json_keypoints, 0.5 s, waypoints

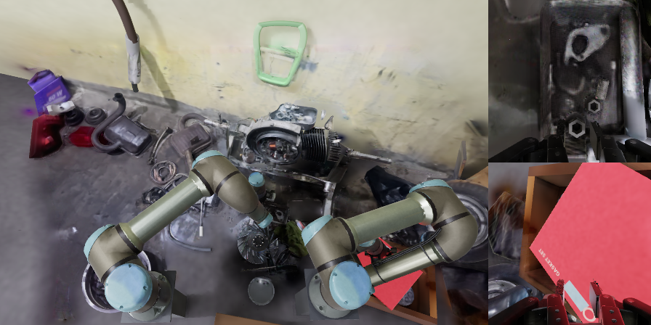R 182 -667 214, -8 -61 -79, 10 78 -61, 32. L 509 -118 37, -5 -13 -99, -96 29 1, 30. Camera -114 -8 1547, 52 -1 -85, -1 -100 0
{"right": {"points": [191.2, -594.0, 308.8, 179.4, -687.4, 230.0, 184.4, -646.8, 198.2]}, "left": {"points": [514.3, -102.7, 155.7, 484.9, -111.2, 37.0, 532.7, -125.8, 36.7]}}

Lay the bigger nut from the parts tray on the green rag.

{"right": {"points": [191.3, -594.1, 309.2, 179.4, -687.3, 230.1, 184.4, -646.7, 198.5]}, "left": {"points": [514.2, -102.4, 134.5, 484.7, -110.9, 15.9, 532.4, -125.5, 15.5]}}
